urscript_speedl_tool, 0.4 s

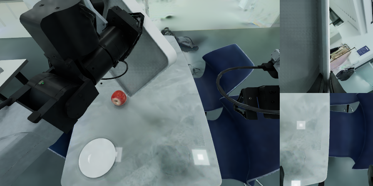R 285 297 192, 1 88 48, 100 1 -3, 98. L -11 128 334, 49 -9 87, 44 -83 -33, 8. Camera 616, -4 77 64, 100 5 0

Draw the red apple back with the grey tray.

speedl(in_tool([0.000, 0.000, 0.000, 0.00, 0.00, 0.00]), a=5) # right
rq_move(0) # right
speedl(in_tool([-0.096, -0.017, 0.028, 0.06, -0.51, 0.47]), a=5) # left
rq_move(255) # left
